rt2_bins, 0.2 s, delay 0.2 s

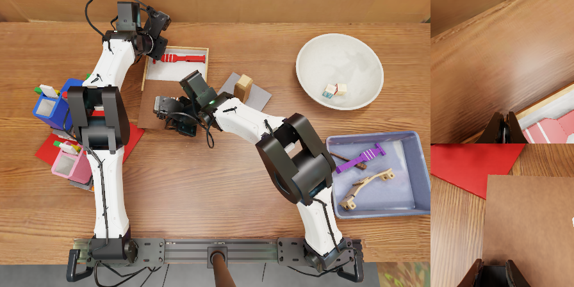R 356 153 50, 3 71 -71, 100 -5 -2, 18. L 639 187 50, 56 -34 -76, -52 -85 0, 0. Camera 55 23 816, 30 -1 -95, 0 -100 1

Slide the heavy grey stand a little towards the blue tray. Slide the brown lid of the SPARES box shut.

0 145 126 128 128 128 128 255 128 128 128 127 128 128 255
